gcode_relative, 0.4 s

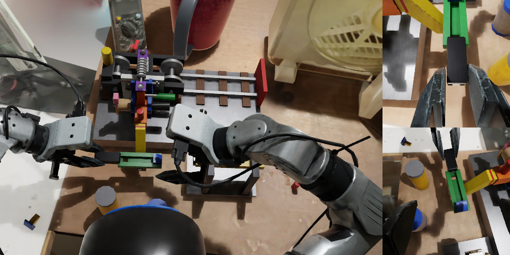R 250 -24 144, 18 75 -64, 97 -22 1, 81. L 271 96 74, 1 -75 -66, -100 3 -5, 18. Camera -3 -2 716, 46 -10 -88, -5 -99 9

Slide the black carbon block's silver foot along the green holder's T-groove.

T1 G91 G1 X0.0 Y0.0 Z0.0 A0.0 B0.0 C0.0 S81.6
T2 G91 G1 X1.0 Y-2.0 Z0.3 A0.0 B0.1 C0.1 S0.0
